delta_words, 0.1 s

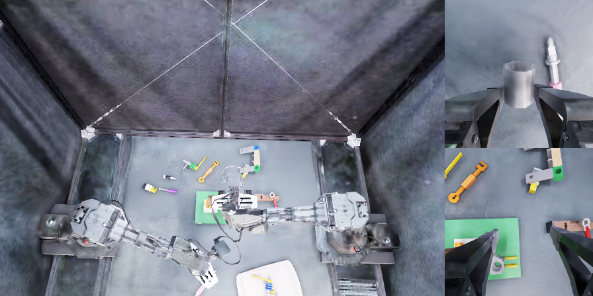R 78 1107 344, 9 77 64, 99 -10 -2, 59. L -53 1201 85, -1 100 0, 61 1 -80, 30. Camera 1256, 2 90 42, 100 -3 0

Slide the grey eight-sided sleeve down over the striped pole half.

R up 2 tipaway 0 L up 1 away 2 ccw 1 close 30
